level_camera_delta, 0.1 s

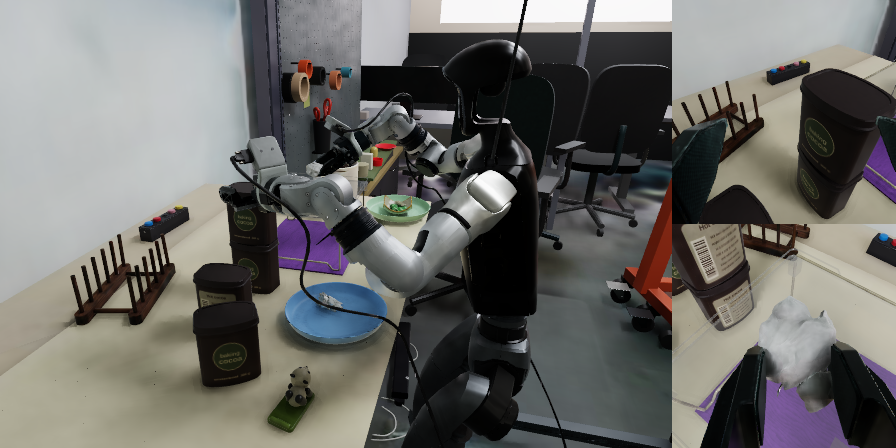R -42 294 1044, -82 49 -29, -36 -5 93, 32. L -157 248 770, -57 19 80, 81 -2 58, 85. Camera 506, 0 38 92, 100 0 0

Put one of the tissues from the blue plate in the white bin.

R504494536499513500468 L500500500500500500500
